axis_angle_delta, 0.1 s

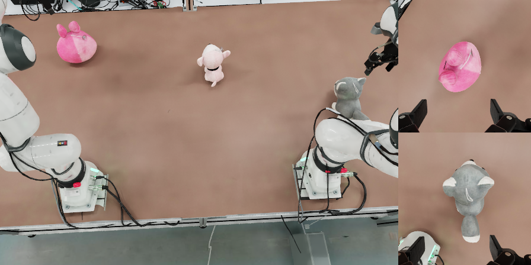R 275 -709 313, -15 2 -99, 17 -98 -5, 89. L 671 622 333, -1 -5 -100, -79 -61 4, 89. Camera -313 6 1219, 38 -1 -92, -5 -100 -1

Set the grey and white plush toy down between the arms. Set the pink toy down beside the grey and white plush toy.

right position: -5.2 -2.7 -5.7; rotation: -0.11 -0.35 0.93 4.3
left position: 2.5 2.3 -4.4; rotation: 0.13 -0.03 -0.99 15.5
